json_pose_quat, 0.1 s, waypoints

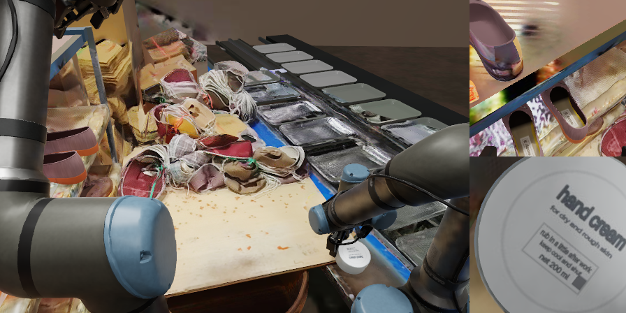R 355 -378 21, 0 0 -100, -63 77 0, 62. L 366 290 738, 44 56 -70, 79 -62 0, 88. Camera -417 72 910, 83 -11 -54, -14 -99 0
{"right": {"position": [0.355, -0.378, 0.021], "rotation": [0.001, 0.337, -0.941, -0.001], "gripper": 0.062}, "left": {"position": [0.366, 0.290, 0.738], "rotation": [0.169, -0.828, -0.404, -0.351], "gripper": 0.088}}

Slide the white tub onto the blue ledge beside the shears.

{"right": {"position": [0.339, -0.394, 0.022], "rotation": [0.001, 0.322, -0.947, 0.000], "gripper": 0.063}, "left": {"rotation": [0.168, -0.828, -0.402, -0.352]}}
